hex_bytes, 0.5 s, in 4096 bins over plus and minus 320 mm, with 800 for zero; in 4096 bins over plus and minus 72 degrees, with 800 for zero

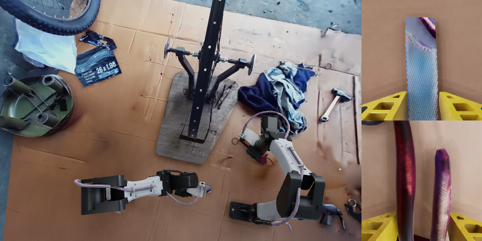R 350 1009 122, 0 100 -2, 67 1 74, 42. L 57 1008 -48, 53 84 -13, -24 0 -97, 28. Camera 1021, 0 97 25, 100 0 0

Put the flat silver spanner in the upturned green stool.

8007E271A8047F87FDFFF8447C35FE8677EA75EFFF
